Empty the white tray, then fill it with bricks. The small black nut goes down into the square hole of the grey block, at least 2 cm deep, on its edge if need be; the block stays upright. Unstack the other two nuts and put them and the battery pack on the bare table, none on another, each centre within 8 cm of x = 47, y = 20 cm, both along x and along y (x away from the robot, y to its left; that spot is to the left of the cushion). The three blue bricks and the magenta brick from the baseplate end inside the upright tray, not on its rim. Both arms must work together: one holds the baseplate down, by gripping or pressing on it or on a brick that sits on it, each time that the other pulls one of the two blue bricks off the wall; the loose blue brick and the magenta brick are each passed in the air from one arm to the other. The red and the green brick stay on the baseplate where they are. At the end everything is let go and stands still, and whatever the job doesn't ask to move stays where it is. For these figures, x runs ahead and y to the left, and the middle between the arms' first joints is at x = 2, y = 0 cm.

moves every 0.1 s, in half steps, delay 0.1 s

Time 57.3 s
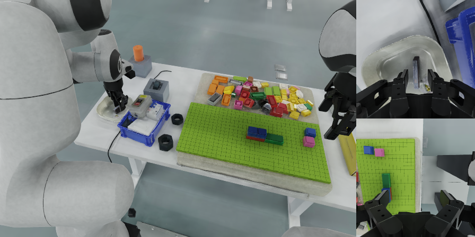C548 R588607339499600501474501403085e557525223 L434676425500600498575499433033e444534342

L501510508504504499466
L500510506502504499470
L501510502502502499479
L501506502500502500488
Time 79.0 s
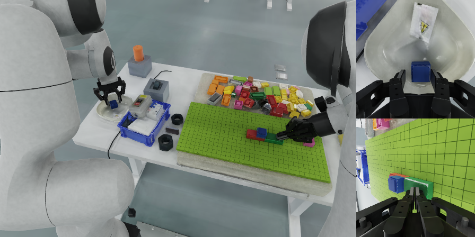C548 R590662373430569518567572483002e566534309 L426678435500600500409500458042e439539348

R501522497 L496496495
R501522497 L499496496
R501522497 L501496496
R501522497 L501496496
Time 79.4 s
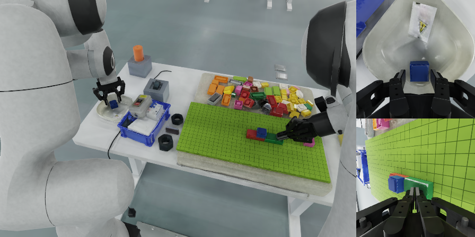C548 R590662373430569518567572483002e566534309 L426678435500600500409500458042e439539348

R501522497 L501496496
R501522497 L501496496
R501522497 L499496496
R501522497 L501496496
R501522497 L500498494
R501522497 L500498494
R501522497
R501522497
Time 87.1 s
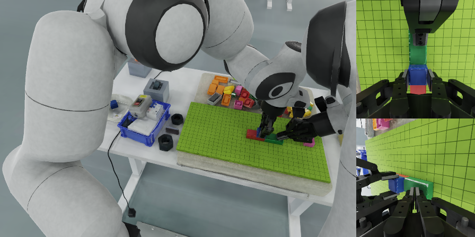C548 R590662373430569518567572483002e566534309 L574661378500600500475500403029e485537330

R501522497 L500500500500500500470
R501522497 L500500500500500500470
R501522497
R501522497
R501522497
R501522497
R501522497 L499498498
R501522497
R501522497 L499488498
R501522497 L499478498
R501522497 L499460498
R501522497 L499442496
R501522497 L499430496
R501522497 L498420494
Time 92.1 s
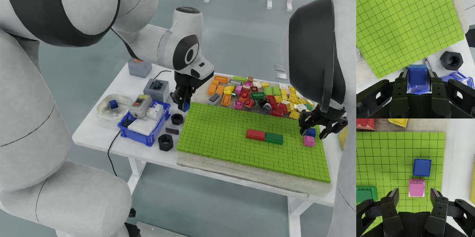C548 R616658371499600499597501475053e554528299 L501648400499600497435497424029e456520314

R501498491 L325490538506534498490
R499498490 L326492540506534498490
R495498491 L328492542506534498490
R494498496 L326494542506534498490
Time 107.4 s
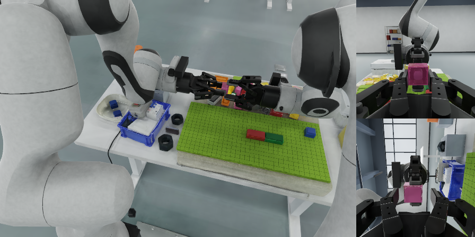C548 R541630399404500526500600500054e566539315 L539629400596500474474500404029e451537345

L501504496
L501504497
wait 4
R513502495499500496500 L483502506499500503490
R529504492498500494500 L465504510498498507490
R570518482490500472500 L426510523498492524490
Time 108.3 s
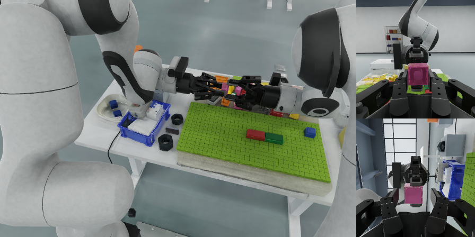C548 R542630399404501526500600500054e566538314 L538630400597500474474500403029e451536345

R609530473486500452500 L388516532496486544490
R645536467478502429500 L350522538495480565490
R664534465475502414500 L326520542494476580490
R669534463472502406500 L316516542494472589490
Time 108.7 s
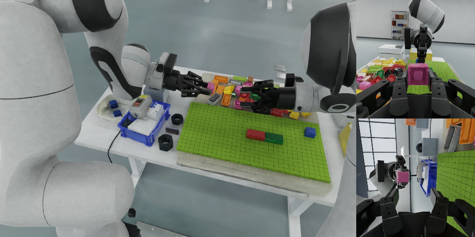C548 R558637395407527525526596492054e567535311 L524634406596518481482492402029e449533340

R665534463472502404500 L315516540495472590490
R663540464472502404500e500458432 L316516537495470590490
R662546462471502402500e497468448 L319520539492470589490
R665550458471502402500 L319524540492470589490
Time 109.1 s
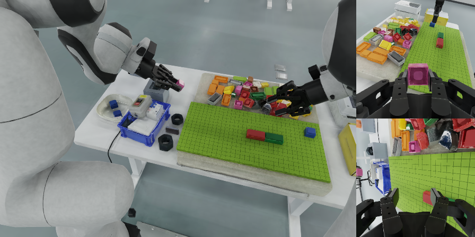C548 R585644390434573518569569478054e567529301 L496638414581558492502485401029e447525327

R667550458473502403500 L321526544492470589490
R655552460475502409500 L322528548494470589490
R645552461475502415500 L323526552494472589490
R607554472481502439500 L327526557496472586490
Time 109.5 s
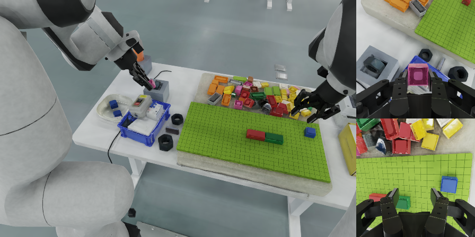C548 R610651384476597507592525471054e565527299 L468642420548588498524485404029e446522321

R576556482485502456500e469530546 L331526562497472584490
R547542490491500473500e481524536 L364546559500478568490
R530528496494500483500 L397572556501484552490
R519514500497500491500 L441602545501490534490
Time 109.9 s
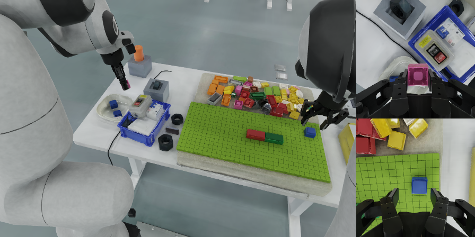C548 R620657381497600501595503469054e561530302 L444646424512599499541494409029e446523323

R515506501498500494500 L471624538501496521490
R511504502 L486610534502500512490
R511504502 L491588530503502509490
R509504501 L493550530503502508490
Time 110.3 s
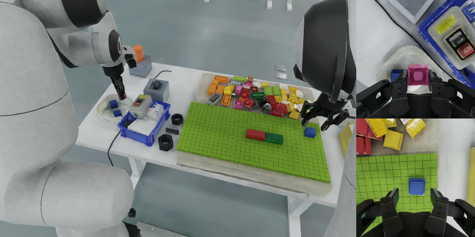C548 R621658380499600500595501470054e560530303 L439662425503600498544497410029e446528333

R507504502 L496522531504502505490
R505502502 L496504533506502504490
R503502503 L498498530506502504490
L497500528506502504490
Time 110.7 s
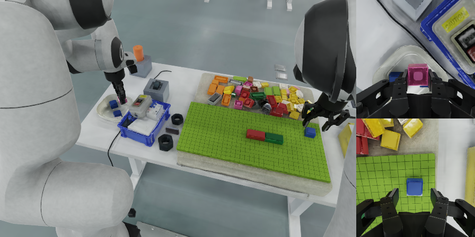C548 R622658380500600500595500469054e560530304 L438666426502600497544497410029e447530336

R501498504 L498500526506502504490
R501498504 L499502522504502505490
L499506515
L498506507
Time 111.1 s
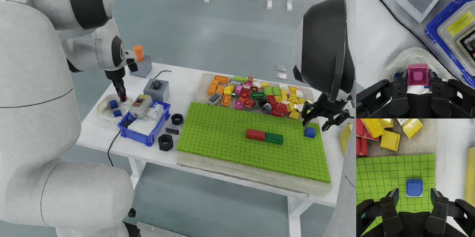C548 R622658381500600500595500470054e560531304 L438665429501600500544499410029e447530337

L497504503
hold
hold
L497496499
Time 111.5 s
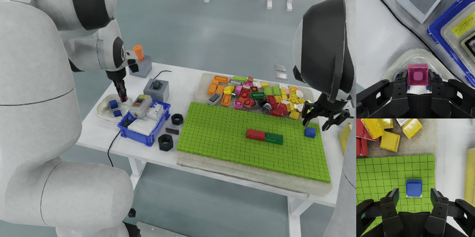C548 R622658381500600500595500470054e560531304 L438667430500600500544500410029e447531338

hold
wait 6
R497508499500504500500 L499506498
R497516499500508500500 L497514499500502500490
R498532501500508500500 L497536499
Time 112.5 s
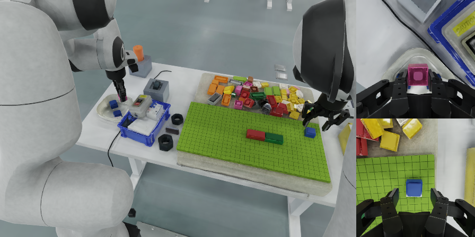C548 R622659381500600500595500469054e560531305 L438666430500600500544500410029e447531338

R498546501 L497560499
R501542502 L497570499
R506532504 L500572500
R507518508 L500554500
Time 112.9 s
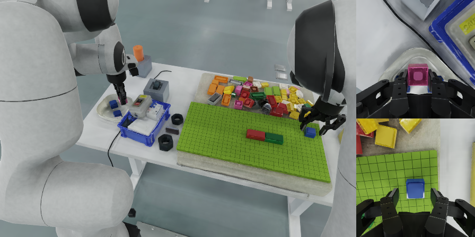C548 R621664379499600498594500465054e560533307 L437672429499600500544500410029e447533341

R506508511 L503534503
R506502511 L504518507
R506500511506498498500 L504510507
R505500509 L505506509
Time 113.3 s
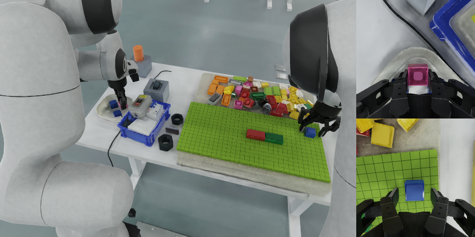C548 R622665380500600498594499465054e559534309 L437677429498600499544500410029e448535344

R503502508 L506508506
R501502504502496499460 L504508507501502496514
R501502502500498500460 L503508503501502496513
R502502499500498500460 L499506503501502496513
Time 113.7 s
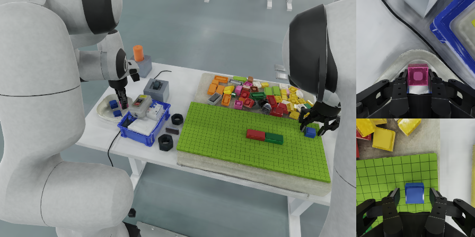C548 R622665381500600499594500466046e559534309 L438677429499600500543500410033e448536344

R502500499500500500460 L498504501499500498507
R500500500500500500469
R500500500500500500470
R498500501500500500470
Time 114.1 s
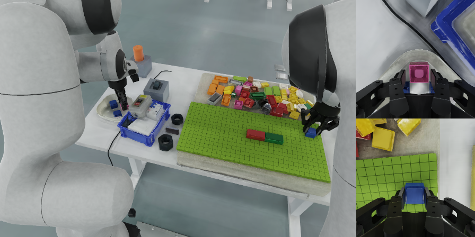C548 R622665381500600500594500466030e559534309 L437678430500600500543500410042e447536345

R498500501500500500470
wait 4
R499494498 L501492497
R499490498 L501486497
R499470496 L501462497
R498450494 L501440497
R497442492 L501428496
R492440490 L499422492
R487454487 L496440489
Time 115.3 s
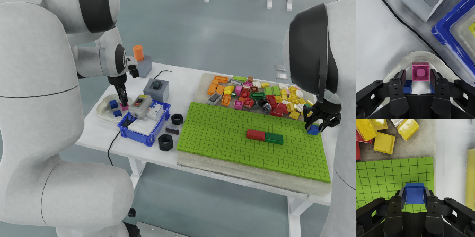C548 R624662382502600501595498467030e559533307 L438673431501600500543500410042e447534343

R486468484498504505490 L495462487
R486480484498504505490 L495480485
R487486481495504504490 L494490483
R487488481495504504490 L494492483
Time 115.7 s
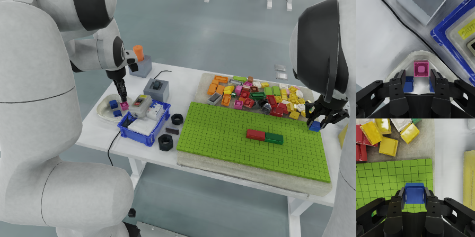C548 R623658382501600502595499468030e560531305 L438667432501600500543500410042e447532340

R487488481495504504490 L495492485
R489488485 L495492485
R492492488 L495492487
R495496491 L499492490
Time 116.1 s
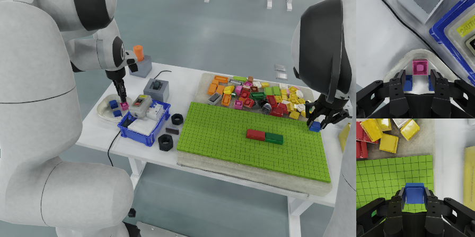C548 R622657381501600499594499466030e560531304 L438667431501600499543499410042e447532339

R498500494 L500494494
hold
hold
hold
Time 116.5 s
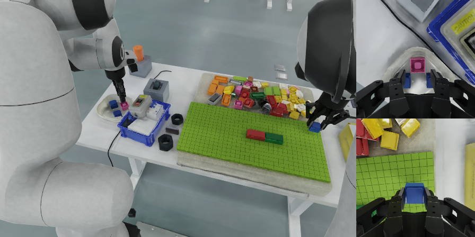C548 R622656380499600499594500466030e560530302 L438666429500600499543500410042e447531338

L499504503
L499504503
L499504503
L499504503
L499504503
L499504503
L499504503
R491498505501500504490 L499494503
R481496506503500509490 L499484503
R436482517511498532490 L499444504
R393468528519498555490 L501404504
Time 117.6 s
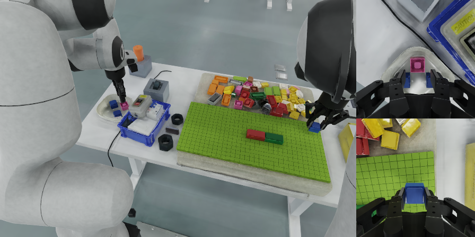C548 R621657380498600499594502466030e561529302 L438666429500600499543499410042e447530337

R355448541526496578490 L519378500501504491500
R338432547533494590490 L536368494502506482500
R331420551537494597490 L583392476505514460500
R330418552540494598490 L629422462506524437500
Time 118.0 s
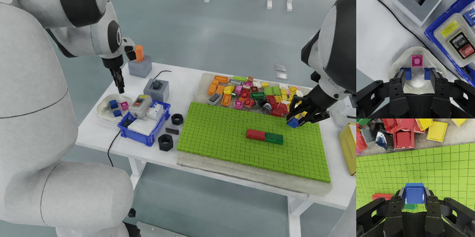C548 R599652384463593508587537467030e565527299 L440651429503600499543498410042e447526330

R330422552540496598490 L663448451509530421513
R332426553539496597490e531518528 L675462443510534412513
R335432554539496595490e524530547 L677466442513534409510
R338438553538498593490 L677462444515534408500
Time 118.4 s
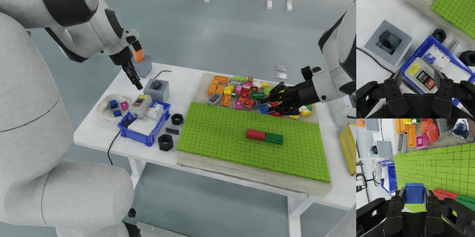C548 R571640390422560521556580478030e569528299 L463643423540592498528485405055e446523323

R352448550537498589490 L675456449517532408500
R362456549535500583490 L676454451517532408500
R404472541528500562490 L674456458519530407500
R443484536521502544490 L673462462518530405500
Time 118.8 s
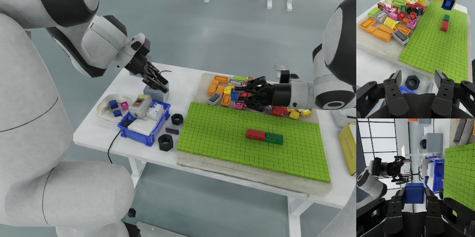C548 R546631395404516525515599491030e570532307 L491637413576564490504481402055e447523324

R481490532517504524490 L672466467518528405500
R505488528513504513490 L672468471518526403500
R515488525511504507490 L649470485515520415500
R516490522510504505490 L626474499514516423500
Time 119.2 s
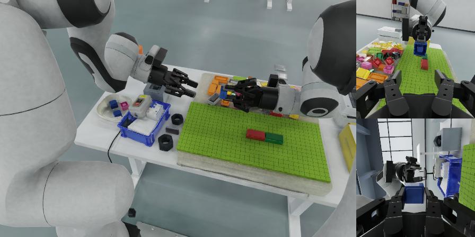C548 R539631397403504524502600495030e570536312 L517632402594526478480487403055e448528333

R513492519510504505490 L580480517514508447500
R510496516508504506490 L544484529511500465500
R507498515508504504490 L517484537509496478500
R506502511505502502490 L506482536509492482500
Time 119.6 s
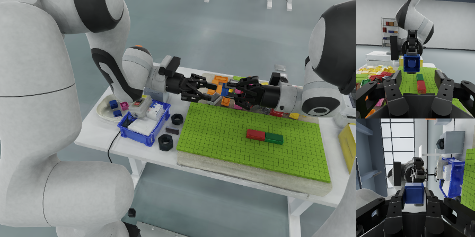C548 R541629398403501526501600498030e571537312 L530632398595505470470494405055e449535344

R502504506 L503482533510492486500
L504484530508492487500
L503486528508492487500
L503490522507494489500
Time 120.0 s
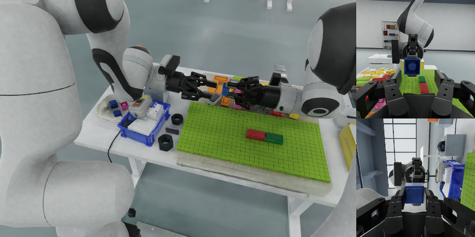C548 R541630399404500526500600500030e571538314 L530630400596503471471497404055e449536345

L503496514504496492500
L503500508
hold
hold
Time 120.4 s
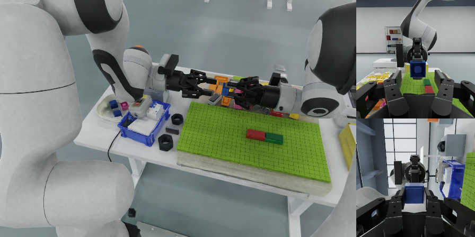C548 R541630399403500526500600500030e571538314 L530629403596500473473500404055e448537346

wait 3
L507500496
L514500491
L533500486
L549502481
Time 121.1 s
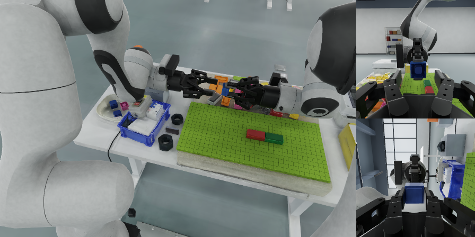C548 R541630399403500526500600500030e571538314 L531629402596499473473500404055e448538346

L549506481
L542512481
L525514487500498506500
L512516492500498506500
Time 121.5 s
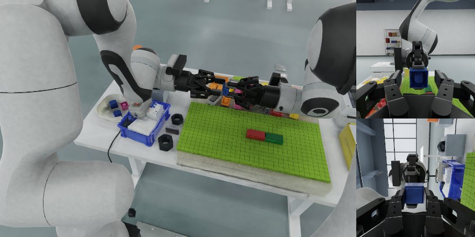C548 R541630399403500526500600500030e571538314 L538628401596497472472500404055e450537346

L504514494500498506500
L502514495500498506500
L502514495500498506500
L502514495500498506500
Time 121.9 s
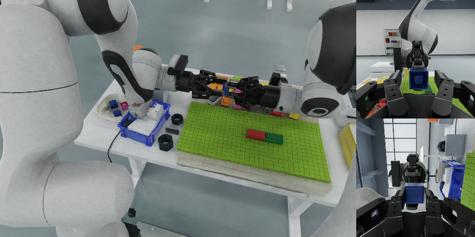C548 R541630399403500526500600500030e571538314 L539628401596497472472500404055e450538346

L502510493500498506460
L502506493501498504460
L501502496501500502460
L499498496503500501460
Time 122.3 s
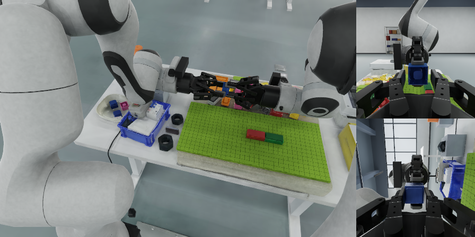C548 R541630399403500526500600500030e571538314 L539630400596499473473499404038e451537346

L496496499503500501466
L496494499503500501470
L496494499503500501470
L496496499500500500470
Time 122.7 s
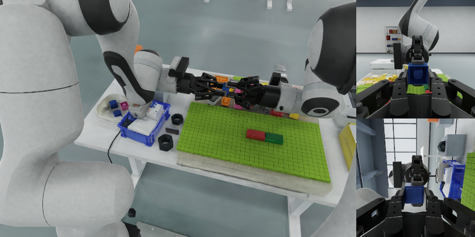C548 R541630399403500526500600500030e571538313 L539630400596500473473499404029e451537346

L497498499
hold
hold
hold
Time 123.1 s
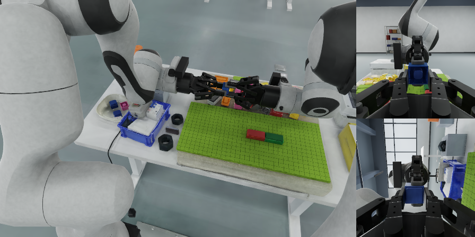C548 R541629399403500526500600500030e571538313 L539630400596500473473500404029e451537345

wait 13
R501502502500500500524
R501502502500500500524
R501502502500500500524
R498498501500500500517
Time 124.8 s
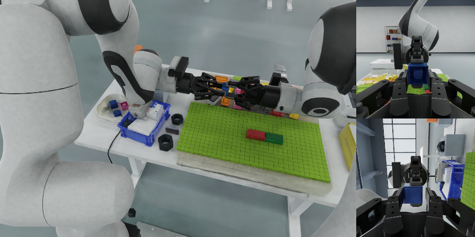C548 R542630399404501527500600499042e571538313 L539630400596500473473500404029e451537345

R493498498501498502508
R491496499
R493496498
R493496498
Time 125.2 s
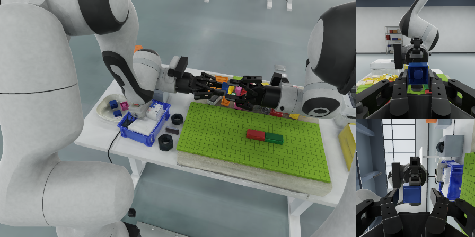C548 R542630399404501527501600499054e571538313 L539630400596500474474500404029e451537345

R496496499
hold
hold
hold
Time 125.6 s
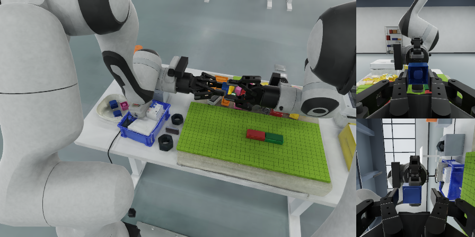C548 R541630399404501526501600499054e571538313 L539629400596500473473500404029e451537345

R510498499 L482502504501500504490
R518498496 L463504510500498506490
R549500488 L422512518500492523490
R578500480 L384520520496488539490
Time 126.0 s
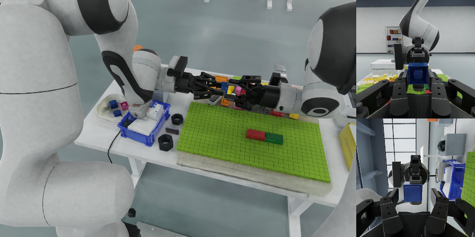C548 R541630399403500526500600499054e571538313 L537630401597500474474500403029e450536345

R597502475 L346526521495484559490
R604502475 L322526518492478570490
R577502484 L313526515492476577490
R546504493 L312524511491474579490
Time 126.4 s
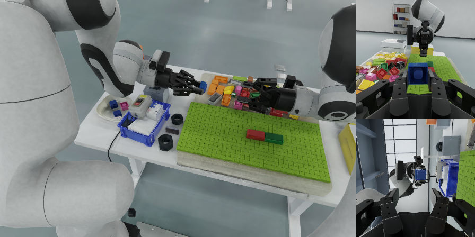C548 R554629395404500527499600498054e575538313 L516634407596524483484492402029e447531338

R519506500 L313526511492474581490
R503506503503496497500 L315528510492474581490
R501506502503496497500 L316530512491474579490
R501506502503496497500 L315530515491474579490
